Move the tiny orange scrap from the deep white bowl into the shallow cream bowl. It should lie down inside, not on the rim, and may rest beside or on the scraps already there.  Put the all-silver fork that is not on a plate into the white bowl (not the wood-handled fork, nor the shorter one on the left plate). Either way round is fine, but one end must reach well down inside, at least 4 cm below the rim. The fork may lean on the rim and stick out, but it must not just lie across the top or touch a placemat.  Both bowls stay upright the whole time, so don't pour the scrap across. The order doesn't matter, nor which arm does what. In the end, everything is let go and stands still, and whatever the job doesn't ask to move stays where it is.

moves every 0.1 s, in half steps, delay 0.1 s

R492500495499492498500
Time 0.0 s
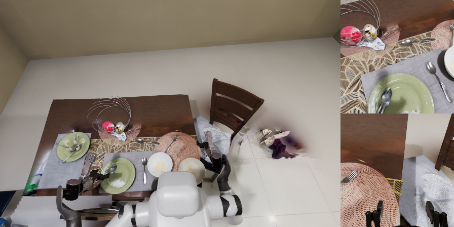C556 R553811389483559579598500521071e585802267 L391779322516582554596500472070e398743212

R485502491498484497500
R470502483497468492500
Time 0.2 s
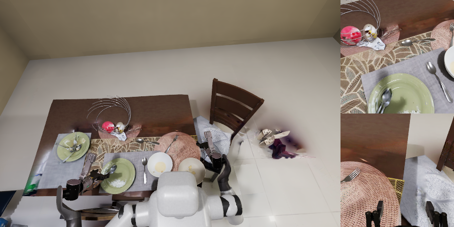C556 R551811389480559578597499525071e587801267 L391779322516582554596500472070e398743212

R459502476495454489500
R454502472493444485500e619428550
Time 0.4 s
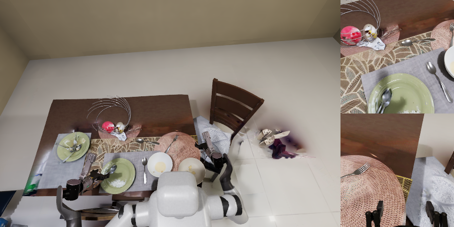C556 R547811386471561574592498538071e595797269 L391779322516582554596500472070e398743212

R450502470494440483500e617412565
R453504471495438482500
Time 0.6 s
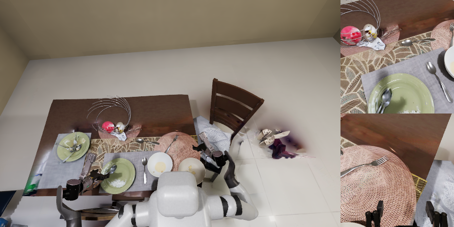C556 R541811383459564564582495557071e606790274 L391779322516582554596500472070e398743212

R450504470494436483500
R454502472494438483500
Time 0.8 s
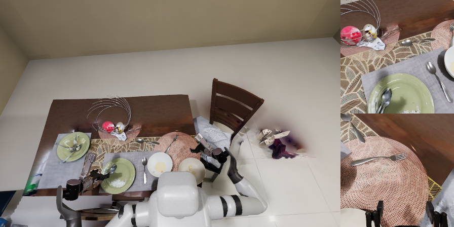C556 R534812379448568551565493575071e615781282 L391779322516582554596500472070e398743212

R453498475496438483500
R450496477498438485500
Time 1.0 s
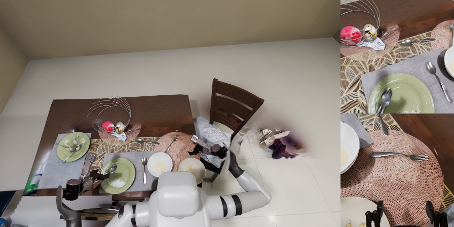C556 R529813375442573536545492589071e618774291 L391779322516582554596500472070e398743212

R448496478498440485500
R447496480500440486500
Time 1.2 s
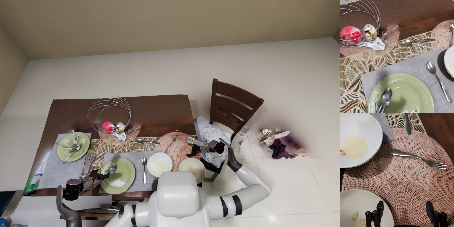C556 R524813371439577520523492597071e618770299 L391779322516582554596500472070e398743212

R444496476501438487500
R444496476503438486493
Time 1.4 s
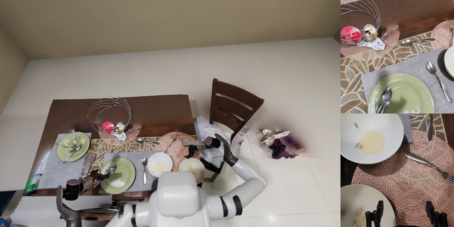C556 R518813368440580506500492600071e614768308 L391779322516582554596500472070e398743212

R444496476506438487493
R444496476510436489487e446460579
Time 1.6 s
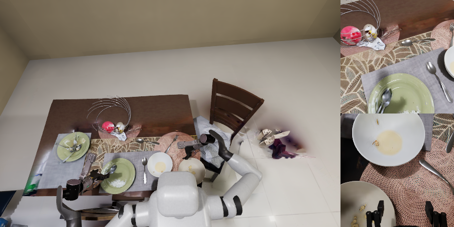C556 R513813364444583493476492597068e609767316 L391779322516582554596500472070e398743212

R443498474510438489491e443454574
R449498476511438488486
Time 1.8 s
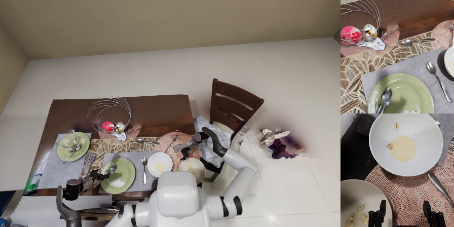C556 R507814361450585483454490588060e603763323 L391779322516582554596500472070e398743212

R446500475513436491490
R446500475513438491485
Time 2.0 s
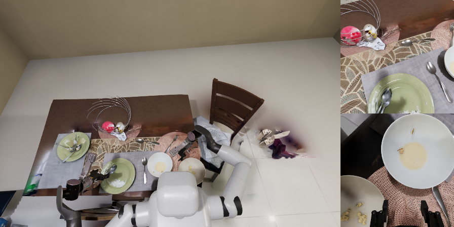C556 R502814358458587476434489574052e596759330 L391779322516582554596500472070e398743212

R451500475514438489490e422420559
R453502478515438490486
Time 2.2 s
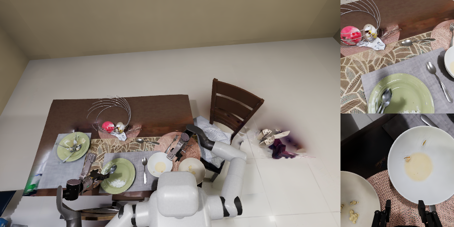C556 R496814355466590471419488557044e588753336 L391779322516582554596500472070e398743212

R454506480516440492490
R455516479515442493485
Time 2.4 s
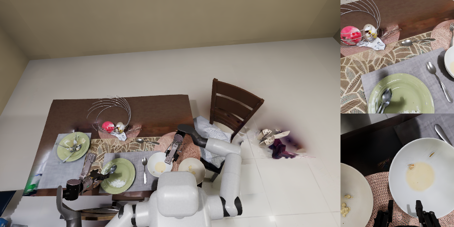C556 R491815352476592469407488536036e580747341 L391779322516582554596500472070e398743212

R457522478513444494490e410462519
R461530480513448494493e417470511
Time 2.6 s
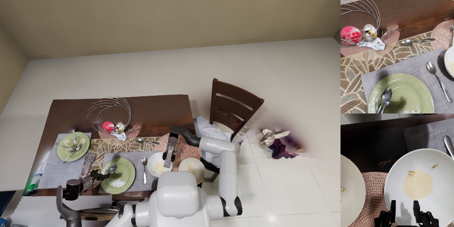C556 R487816349484594469402488515027e571743343 L391779322516582554596500472070e398743212

R463534483511452495500
R466542484511456498500
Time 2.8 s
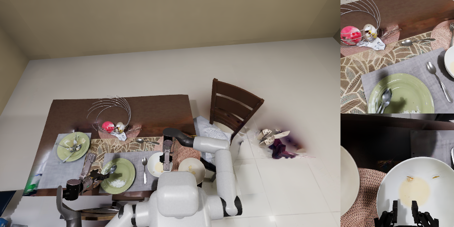C556 R483820347491595471401489495023e563741344 L391779322516582554596500472070e398743212

R468548483509458499500
R475548483507466500500e443486496
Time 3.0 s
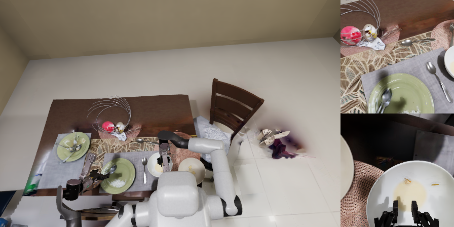C556 R479824346496597474403490479023e556741344 L391779322516582554596500472070e398743212

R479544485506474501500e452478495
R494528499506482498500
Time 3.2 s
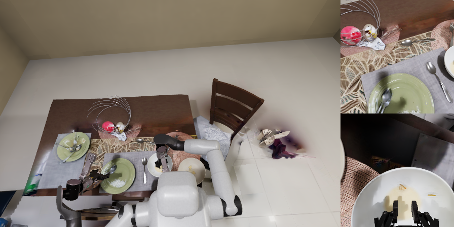C556 R476829344498597476406490468023e551741343 L391779322516582554596500472070e398743212

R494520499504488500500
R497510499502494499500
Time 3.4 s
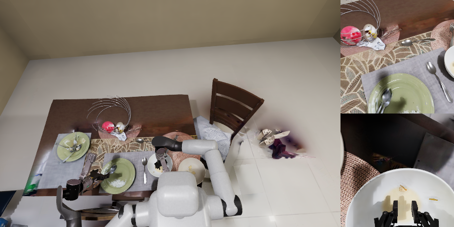C556 R476831344499597478408491462023e548740343 L391779322516582554596500472070e398743212

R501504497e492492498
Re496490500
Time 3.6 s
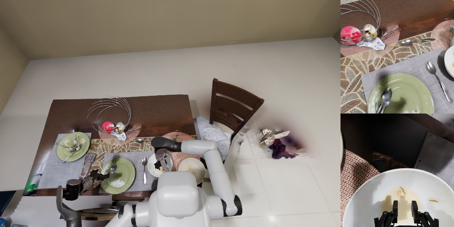C556 R475832344500598478409491460023e547740343 L391779322516582554596500472070e398743212

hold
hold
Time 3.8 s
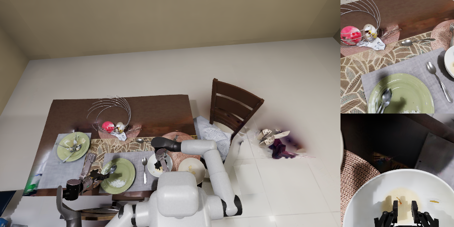C556 R476832344500598478409491460023e547739343 L391779322516582554596500472070e398743212

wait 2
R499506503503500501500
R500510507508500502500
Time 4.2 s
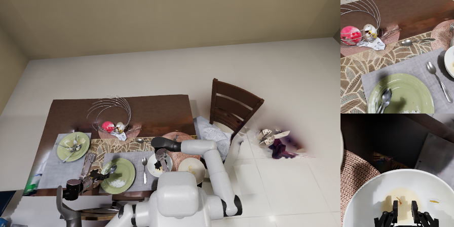C556 R475832344500598478409491460023e547739343 L391779322516582554596500472070e398743212

R502510506509500499500
R503510505509500499500
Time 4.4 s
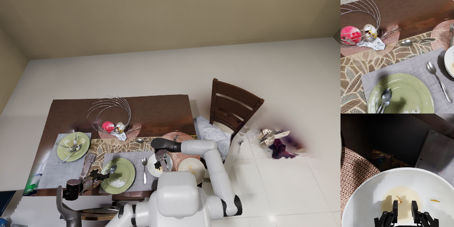C556 R475833344500598481409492460023e547739343 L391779322516582554596500472070e398743212

R502512511510500501500
R502510506507500500500e497490499
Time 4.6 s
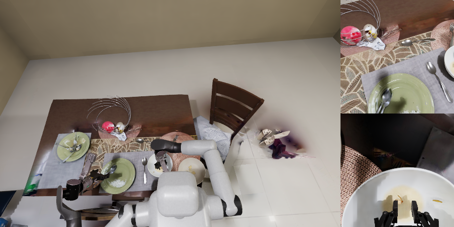C556 R475835345500599484409493459023e547739343 L391779322516582554596500472070e398743212

R503510508509500499500e496490500
R502510511512498500500
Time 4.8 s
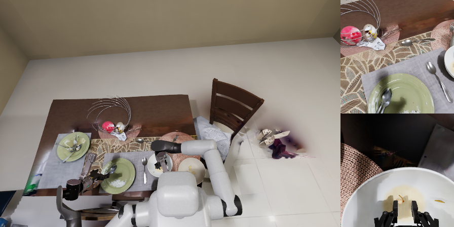C556 R475836346500599487409494459023e547739343 L391779322516582554596500472070e398743212

R502510506507498500500
R502510506507500500500
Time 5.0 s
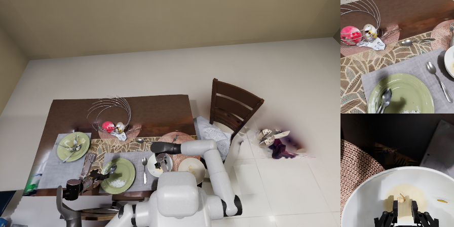C556 R475837347500600491409496459023e547738343 L391779322516582554596500472070e398743212

R501512509510500501500
R503510505507500500500
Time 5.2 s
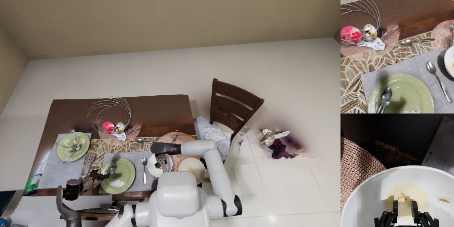C556 R475837348499600494409497458023e547738343 L391779322516582554596500472070e398743212

R502510503506500498504
R502514506509500499500
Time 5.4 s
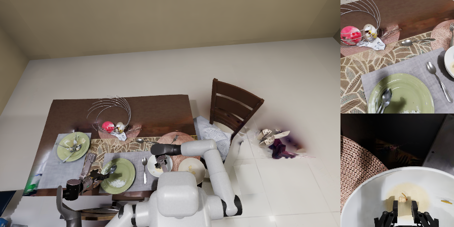C556 R476838348500600496409498458023e546738343 L391779322516582554596500472070e398743212

R502512503507500500500
R502512499e504518500
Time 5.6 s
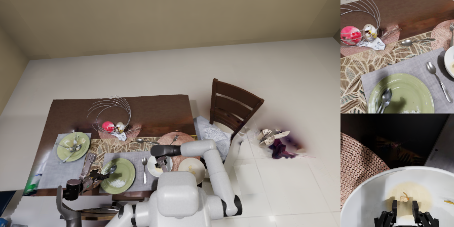C556 R476839349500600499409499458025e546739343 L391779322516582554596500472070e398743212

R501514502e504522500
R500512500
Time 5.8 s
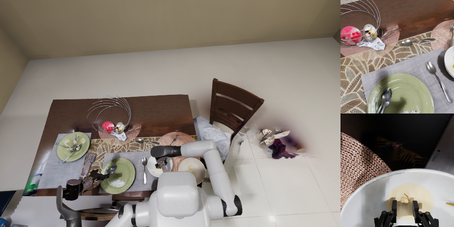C556 R476841349500600500409500458026e546740343 L391779322516582554596500472070e398743212

R501512502
R500514500
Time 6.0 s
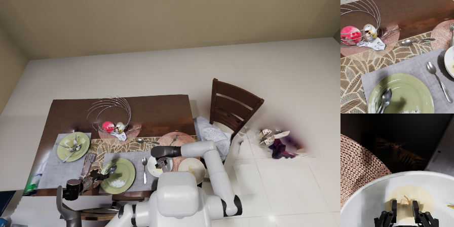C556 R476842349500600500409500458026e547741342 L391779322516582554596500472070e398743212

R502512499
R502510499
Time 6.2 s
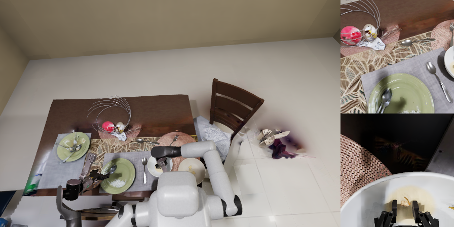C556 R476843349500600500409500458026e546742342 L391779322516582554596500472070e398743212

R500510500
R500510500
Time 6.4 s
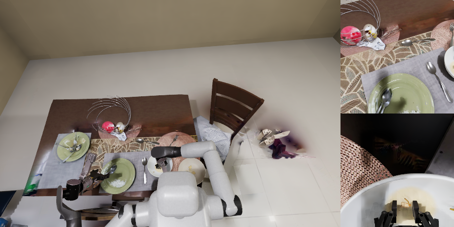C556 R476844349500600500409500458026e546742342 L391779322516582554596500472070e398743212

R500510500e503520498
R500500500
